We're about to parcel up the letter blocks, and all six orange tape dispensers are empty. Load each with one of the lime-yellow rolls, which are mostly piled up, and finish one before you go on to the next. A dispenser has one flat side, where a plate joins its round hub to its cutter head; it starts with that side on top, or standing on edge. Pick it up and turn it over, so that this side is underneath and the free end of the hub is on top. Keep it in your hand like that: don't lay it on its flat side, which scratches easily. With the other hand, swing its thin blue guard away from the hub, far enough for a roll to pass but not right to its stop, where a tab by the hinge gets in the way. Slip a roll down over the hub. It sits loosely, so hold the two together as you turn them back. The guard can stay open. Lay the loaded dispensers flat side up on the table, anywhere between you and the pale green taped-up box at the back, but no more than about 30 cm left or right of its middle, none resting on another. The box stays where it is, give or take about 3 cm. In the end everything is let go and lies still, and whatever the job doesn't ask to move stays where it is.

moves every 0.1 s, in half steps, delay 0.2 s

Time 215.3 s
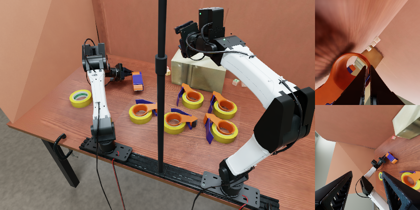C542 R515581436461523589530595489069 L462661511583528548486427567008

R490590565509554522500 L571340505487496490493
R490590554511554526500 L603356492469504493493
R492586538512550530500 L628366474457510501493
R494586526513548531500 L635364461455512506493
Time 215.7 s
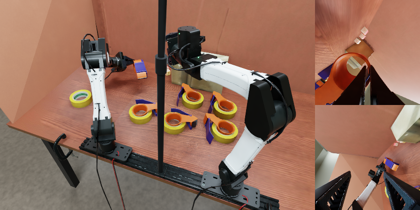C542 R510590445477509597516598495069 L470646510584529545481437575008

R493584514514542533500 L621376443452510509493
R488582507514538533500 L606388432450510510493
R486576512509526527500 L587402422453508511493
R484568520507518521500 L577412420459510511493
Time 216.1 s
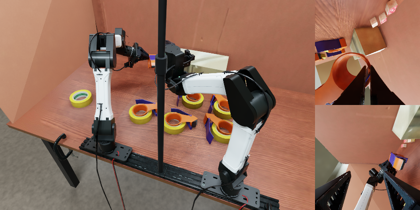C542 R504598447496490599493599510069 L495631497586548518493476597008

R496552526501512513500 L553442441471506508493
R498544527497510503500 L535468464483504505493
R500526522497506503500 L514488486491500504493
R501512517 L505496496494498502493
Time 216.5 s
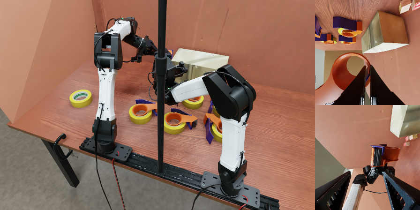C542 R503606449503488599488598512069 L503622487585553505499492600008

R502502514 L504496500
R501500513 L504494500
R499500513 L504494500
R498500512 L506494500
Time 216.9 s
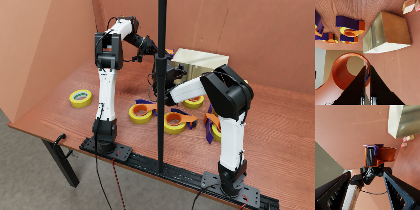C542 R503606450503488599487598512069 L503623487584554505499493600008

R499500507 L506494498
R502500504 L504494498
L504494498
L502496499
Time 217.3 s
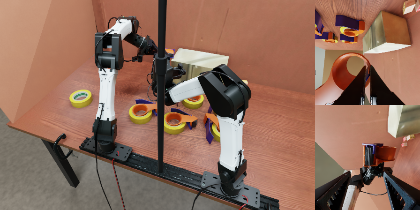C542 R502607451504488599486598512069 L504622487584554505498494600008

hold
hold
hold
hold
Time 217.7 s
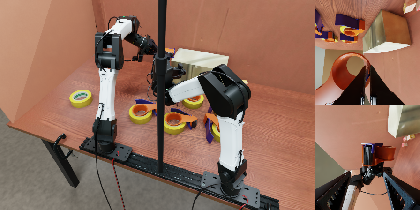C542 R502607451504488599486598512069 L504622487584554505498494600008

R506496500502496499500
R511494500502492499500
R515500500502488499500
R514506496501482497500
R511512500499482498500
R508510508499482498500
